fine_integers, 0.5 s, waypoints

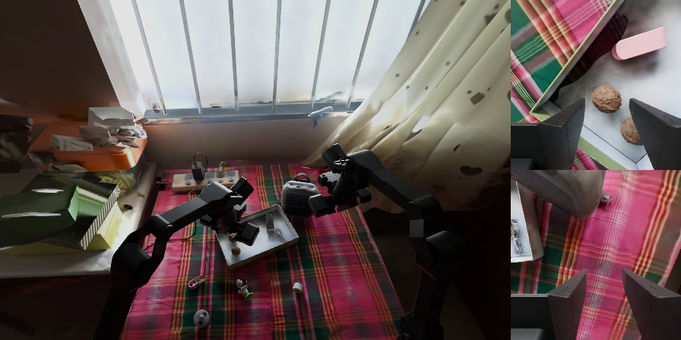R 373 -260 122, 12 4 -99, 27 -96 0, 35. L 360 70 37, 12 -7 -99, -50 -86 0, 44. Camera -127 21 830, 70 -4 -71, -6 -100 0
37279,-25964,12200,-30884,-4217,-1953,3485,35963,7047,3697,29906,-8105,2105,4404

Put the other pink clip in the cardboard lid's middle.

37287,-25964,12205,-30886,-4240,-1945,3432,27785,13627,9659,27758,-12327,2801,4392
